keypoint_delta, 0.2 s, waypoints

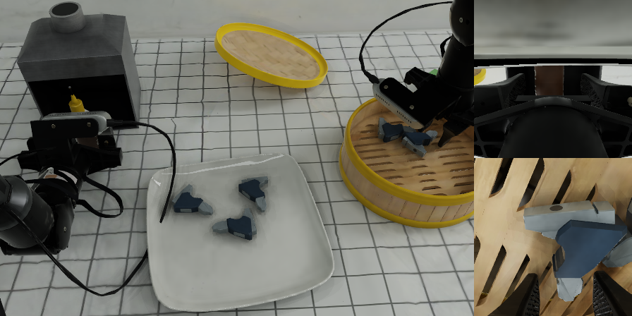R 301 484 497, 8 99 14, -59 -7 80, 31. L -249 488 507, -3 22 97, -100 0 -3, 74. Camera 527, -1 74 68, 100 1 0

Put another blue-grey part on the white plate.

R501500499479498528516502477 L501499500495501499504501500
